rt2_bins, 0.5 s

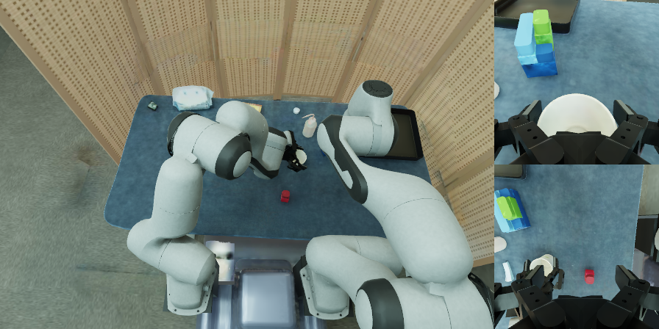R 333 -258 321, 2 -1 -100, -100 1 -2, 85. L 463 -189 69, 8 -79 -61, -99 -11 1, 85. Camera -161 37 1158, 47 1 -88, 3 -100 0

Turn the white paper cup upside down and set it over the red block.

0 128 128 128 128 128 128 0 128 128 129 128 128 128 0
